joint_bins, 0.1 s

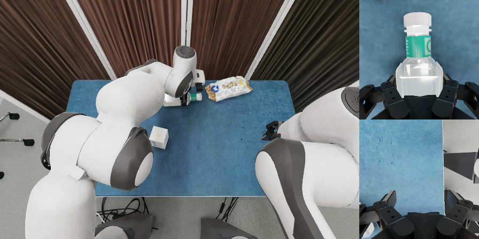R joints -1 -41 1 -153 1 112 45, 332 -247 309, 1 0 -100, -100 1 -1, 85. L joints -15 45 -5 -90 6 135 14, 657 17 29, 0 1 -100, -99 -13 0, 63. Camera 190 7 873, 38 2 -92, 7 -100 1

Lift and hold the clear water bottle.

128 128 128 128 128 128 128 255 128 128 128 128 128 128 128 68
